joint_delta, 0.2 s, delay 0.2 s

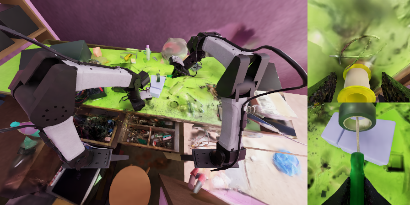R joints 9 137 128 -78 -36 -85, 452 -128 118, -6 59 -80, 100 9 -1, 17. L joints -37 115 75 -51 0 23, 286 98 13, -1 0 -100, -86 -51 1, 59. Camera 6 7 544, 50 -2 -86, 0 -100 3

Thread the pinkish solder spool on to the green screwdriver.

R500500500500500500483 L498506505499501498485
